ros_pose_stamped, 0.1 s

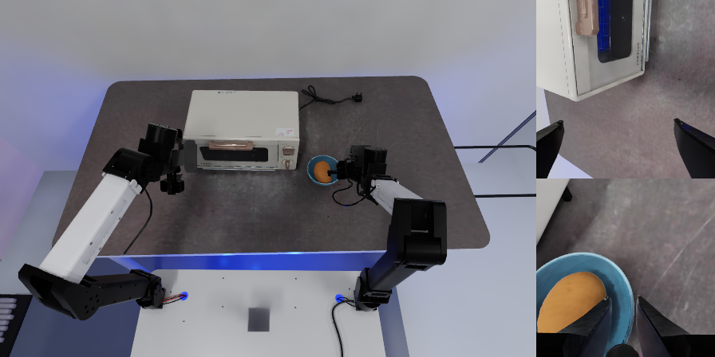R 413 -270 75, 69 30 -66, 20 -96 -22, 19. L 330 225 239, 62 0 -78, -78 0 -62, 87. Camera -128 -34 917, 50 1 -86, 1 -100 -1
right_pose: {position: {x: 0.4134, y: -0.2701, z: 0.0752}, orientation: {x: -0.909, y: -0.050, z: -0.389, w: 0.141}}
right_gripper: {position: 0.0195}
left_pose: {position: {x: 0.3303, y: 0.2248, z: 0.2386}, orientation: {x: -0.667, y: 0.669, z: -0.232, w: 0.233}}
left_gripper: {position: 0.0872}

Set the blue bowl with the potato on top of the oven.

right_pose: {position: {x: 0.4146, y: -0.2703, z: 0.0611}, orientation: {x: -0.911, y: -0.041, z: -0.385, w: 0.140}}
right_gripper: {position: 0.0187}
left_pose: {position: {x: 0.3303, y: 0.2248, z: 0.2385}, orientation: {x: -0.667, y: 0.668, z: -0.233, w: 0.234}}
left_gripper: {position: 0.0878}
